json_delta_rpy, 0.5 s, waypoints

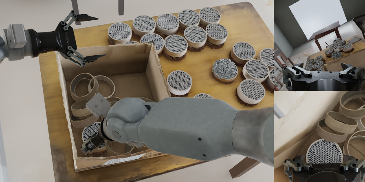R 494 79 46, 23 31 -92, 76 -65 -3, 101. L 687 59 288, 38 -89 -26, -86 -24 -46, 100. Camera 169 3 870, 51 -5 -86, -1 -100 6

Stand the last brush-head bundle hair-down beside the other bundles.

{"right": {"position": {"x": 0.0, "y": -0.1, "z": -2.8}, "rotation": {"roll": 0.1, "pitch": 0.1, "yaw": -0.1}, "grip": 0.60}, "left": {"position": {"x": 0.1, "y": 0.0, "z": 0.3}, "rotation": {"roll": 0.1, "pitch": 0.0, "yaw": 0.0}, "grip": 1.00}}
